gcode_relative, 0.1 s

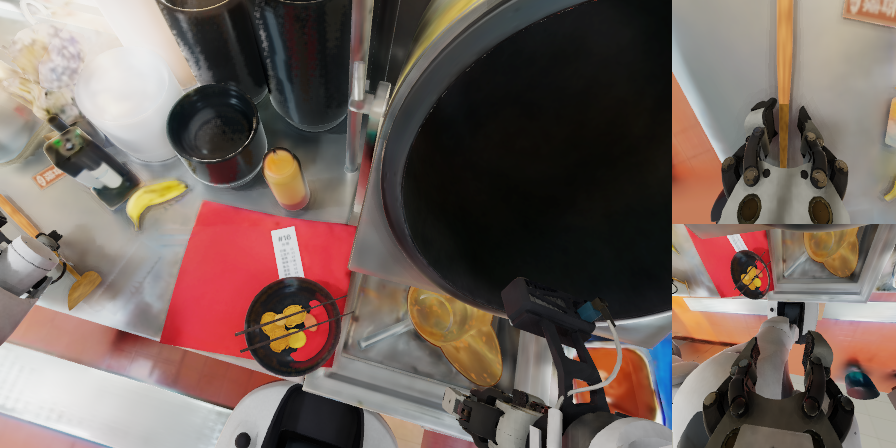R 243 -139 444, 9 21 -97, -1 -98 -21, 62. L 300 734 17, 26 57 -78, 91 -41 0, 29. Camera 256 17 872, 30 9 -95, 27 -96 0

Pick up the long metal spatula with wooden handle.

T2 G91 G1 X0.0 Y0.0 Z0.0 A0.0 B0.0 C0.0 S25.8
